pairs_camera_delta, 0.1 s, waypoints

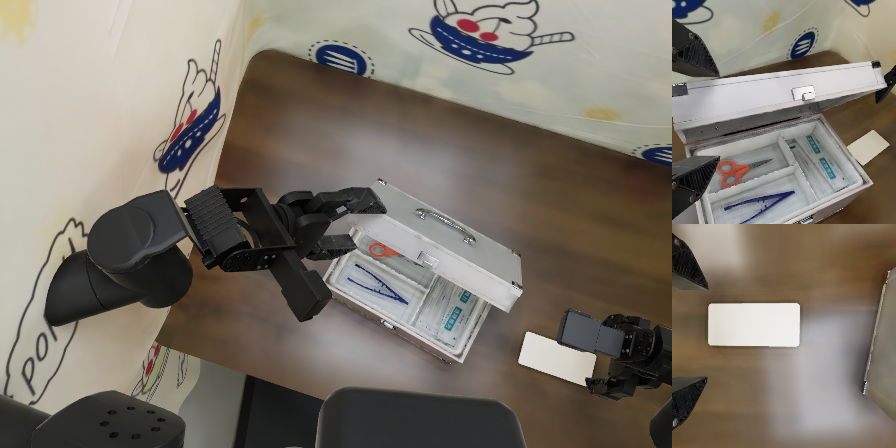R 414 203 971, 1 22 98, 33 -92 20, 76. L 43 1 874, 71 -2 70, -52 67 54, 73. Camera 1103, 0 -22 -98

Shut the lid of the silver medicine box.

R: position x=+1 y=+1 z=+0 rotation rx=-0.3 ry=-0.3 rz=+0.1 grip=+1 | L: position x=-10 y=+23 z=+15 rotation rx=+6.4 ry=+2.3 rz=+1.5 grip=+1
